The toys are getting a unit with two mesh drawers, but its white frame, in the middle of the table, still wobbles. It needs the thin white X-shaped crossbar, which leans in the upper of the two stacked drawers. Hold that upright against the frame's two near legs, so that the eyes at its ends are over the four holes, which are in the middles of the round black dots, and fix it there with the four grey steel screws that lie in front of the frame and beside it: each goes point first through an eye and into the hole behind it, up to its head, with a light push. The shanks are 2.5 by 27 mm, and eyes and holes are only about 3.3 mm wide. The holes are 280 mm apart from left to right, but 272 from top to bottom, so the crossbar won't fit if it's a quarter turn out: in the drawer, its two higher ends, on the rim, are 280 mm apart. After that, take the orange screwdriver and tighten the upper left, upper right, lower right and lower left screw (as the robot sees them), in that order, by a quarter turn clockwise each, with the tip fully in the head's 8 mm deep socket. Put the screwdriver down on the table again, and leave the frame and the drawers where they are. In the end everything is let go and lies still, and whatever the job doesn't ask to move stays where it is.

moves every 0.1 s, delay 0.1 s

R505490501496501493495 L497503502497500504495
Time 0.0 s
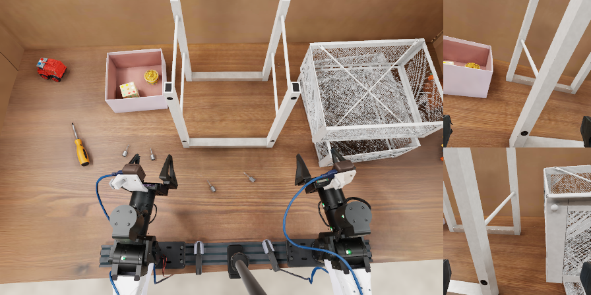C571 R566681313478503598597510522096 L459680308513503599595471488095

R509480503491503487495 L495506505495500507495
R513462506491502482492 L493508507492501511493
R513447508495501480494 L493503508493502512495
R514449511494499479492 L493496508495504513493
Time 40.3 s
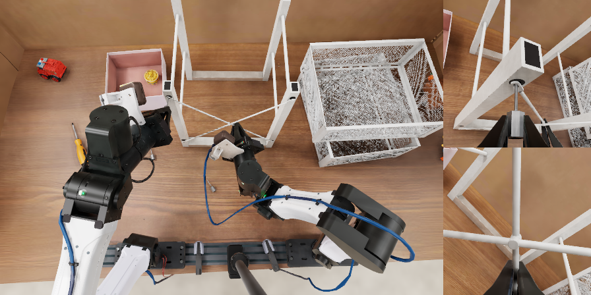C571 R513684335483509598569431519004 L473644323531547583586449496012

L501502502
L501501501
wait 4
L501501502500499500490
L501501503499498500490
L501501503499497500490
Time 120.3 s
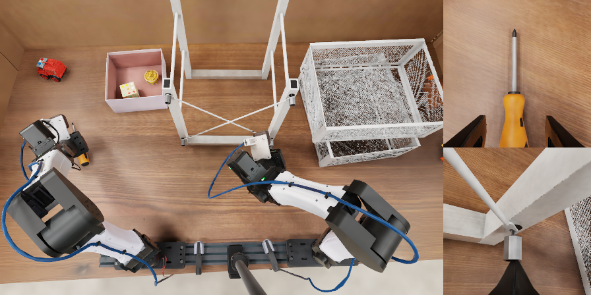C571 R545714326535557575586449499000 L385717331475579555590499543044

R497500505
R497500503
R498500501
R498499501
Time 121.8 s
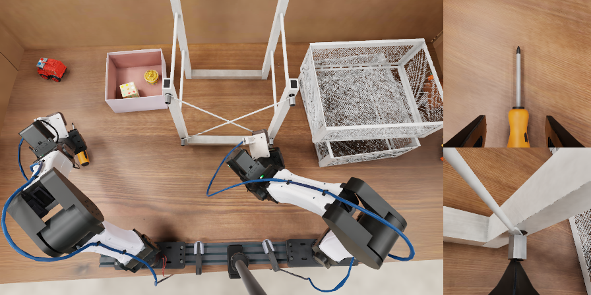C571 R544714327534558574586449499000 L383715334471575560590501543044

R512496468500504503500 L504529498502500497500
R524494465500508505500 L505526498501500496500
R534492477500512509500 L504521499500500496500
R534493490500512511500 L505518498500500496500
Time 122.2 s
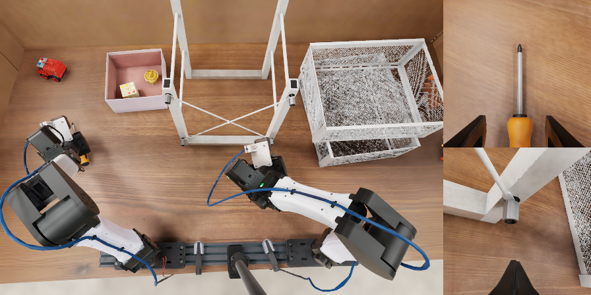C571 R546712319535560572588452498000 L382721335469571563590502543044

R532496495498511509500 L505515498500500496500
R530501494497508505500 L505513498500500496500
R525504492497505504500 L505513498500500496500
R523505491496504502500 L505512498500500496500
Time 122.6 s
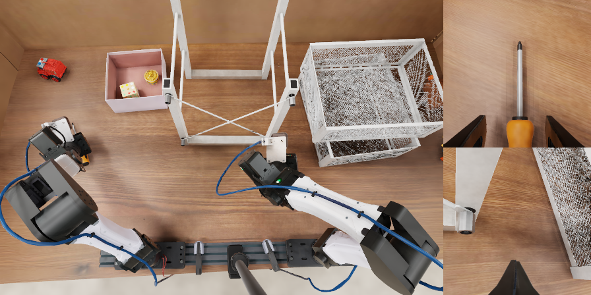C571 R553708320535563569592463487000 L381723335469571563590502543044

R520505491496503501500 L505511497500500496500
R517506491496502500500 L506511497500500496500
R517506490496501500500 L506511497500500496500
R517506490497501500500 L506511497499500496500
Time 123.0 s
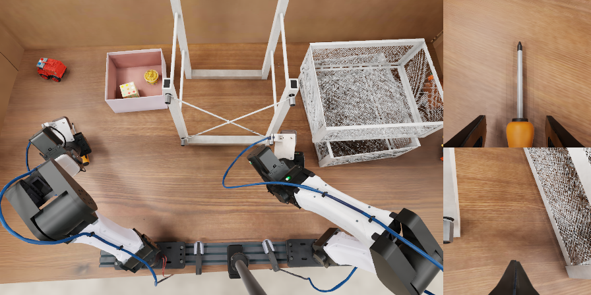C571 R556707321535565568593468483000 L381723336469571563590502543044

R517506490497501500500 L505510497499500496500
R514507490496501499500 L502505499
R511509489496500498500 L501503499
R509509489496500497500
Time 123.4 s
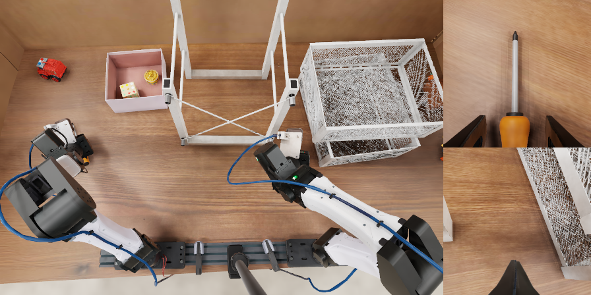C571 R559706321534566567594471481000 L383726335471572563591499542044

R509509489497500497500
R509509489497500497500
R509509489497500497500
R507507491497500497500
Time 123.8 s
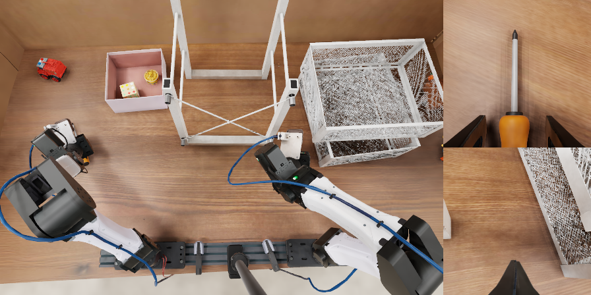C571 R560707320535566566594470481000 L383726335472572563591499543044

R505504494
R502501497
R501501498
hold
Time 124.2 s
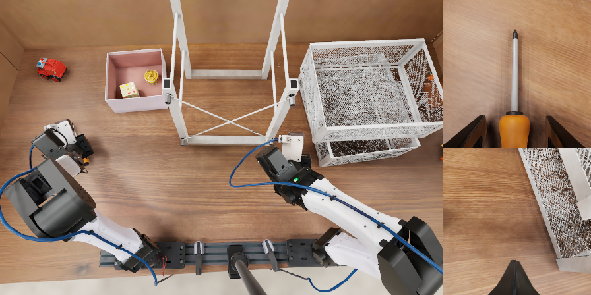C571 R561708319536567565593468482000 L383726335472572563590499543044

hold
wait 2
L500500500500500500460
L500500500500500500460
L500500500500500500479
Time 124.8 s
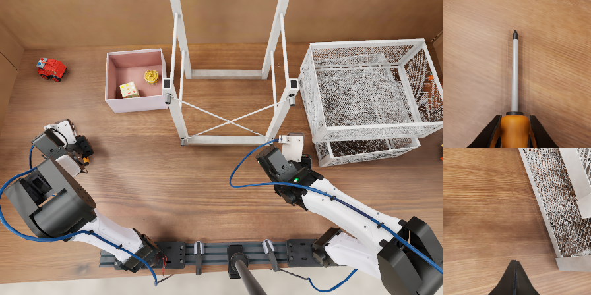C571 R561708319536567565593468482000 L383726335472572563590498543021

L500500500500500500479
L500500500500500500479
R503478496503504505500 L504478499503499499490
R506458491505509511500 L508455499505498497490
R508439493513512517500 L516441497512497493490
R509431498518513521500 L518429502522495493490
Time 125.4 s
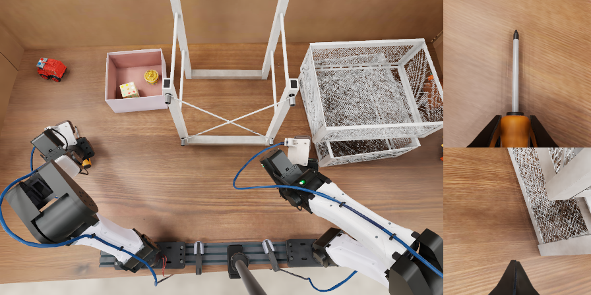C571 R565705314539569561591464481000 L385726332475576560590495543021

R516442497518512517500 L522441500523496491490
R521452498516511514500 L526457497519497488490
R522460498514509510500 L525466498517498488490
R525462496514508507500 L524465498518498489490
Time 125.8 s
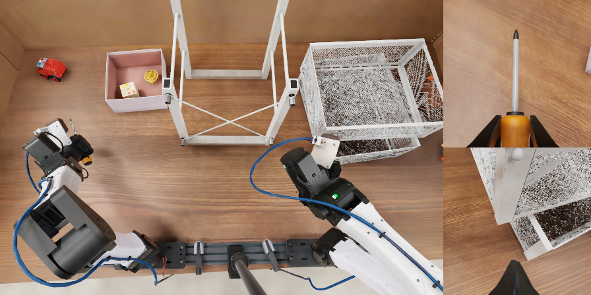C571 R572687311536563568592486464000 L392709331478565572586478546021

R527462494515507506500 L524464498518499489490
R529464492514507503500 L524464497518499489490
R532471490513507502514 L524464497518500489490
R535478489511507501507 L525465497517501488490
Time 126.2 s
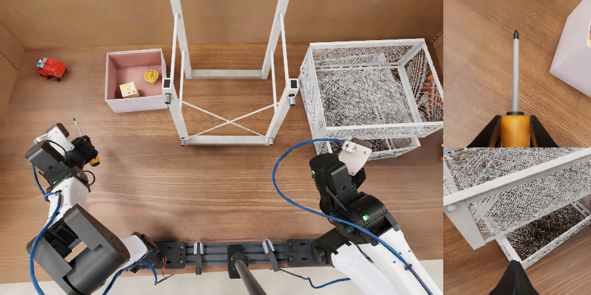C571 R581677308538556574589499455000 L399703329483558580582464544021

R535484488510507500500 L525466497516501488490
R533493489508504499500 L526466497516502488490
R532498491507503498507 L527466496516502488490
R530501492506501498507 L527467495516502488490
